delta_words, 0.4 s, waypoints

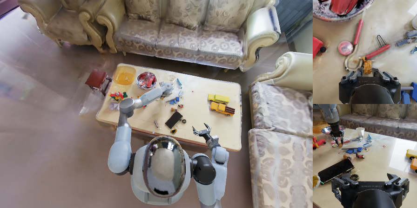R 349 1041 242, -21 56 80, 97 1 25, 103. L 57 1168 553, -7 98 17, 93 0 36, 28. Camera 1186, 0 92 38, 100 0 0

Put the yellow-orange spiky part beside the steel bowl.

L left 30 up 138 away 4 tipaway 0 close 9
